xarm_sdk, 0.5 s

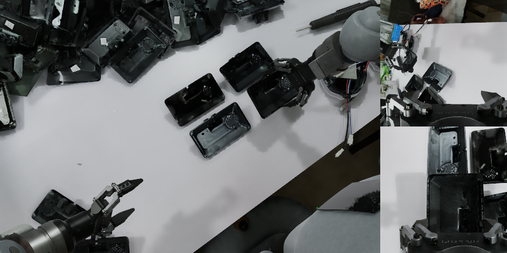R 361 -179 76, 25 36 -90, 96 1 27, 87. L 318 250 150, 2 -85 -53, -27 51 -82, 100. Camera 162 222 947, 27 -18 -95, -57 -82 0
right.set_servo_cartesian([361.2, -179.0, 76.0, 163.0, -20.1, 96.5])
right.set_gripper_position(724)
left.set_servo_cartesian([318.4, 250.2, 150.4, -122.8, -12.5, -170.9])
left.set_gripper_position(838)

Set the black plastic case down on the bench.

right.set_servo_cartesian([362.8, -189.3, 24.7, 164.9, -13.8, 93.6])
right.set_gripper_position(565)
left.set_servo_cartesian([281.5, 388.8, 98.4, -157.1, -15.3, -136.7])
left.set_gripper_position(847)
